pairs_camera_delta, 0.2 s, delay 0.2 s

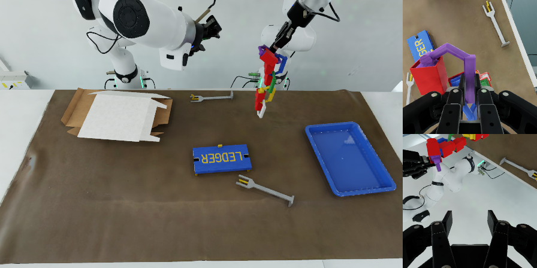R 24 -281 717, 45 -22 87, -74 46 50, 56. L 250 -296 835, -43 56 71, 30 -66 69, 14. Camera 876, 2 -58 -82

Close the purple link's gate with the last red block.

R: position x=+0 y=+0 z=+0 rotation rx=-0.1 ry=+0.0 rz=+0.0 grip=-1 | L: position x=+59 y=-3 z=+5 rotation rx=+4.8 ry=-1.9 rz=-14.3 grip=-14
